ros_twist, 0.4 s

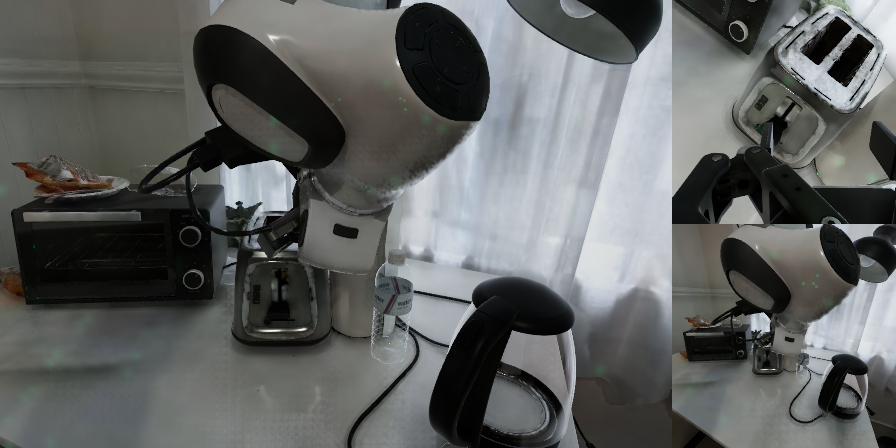R 509 -110 258, 62 54 -57, 78 -52 36, 70. Camera 56 -310 440, 90 29 -33, 32 -95 4

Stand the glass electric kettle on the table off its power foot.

twist: {linear: {x: -0.023, y: -0.114, z: -0.003}, angular: {x: -0.77, y: -0.05, z: 0.84}}
gripper: {position: 0.071}
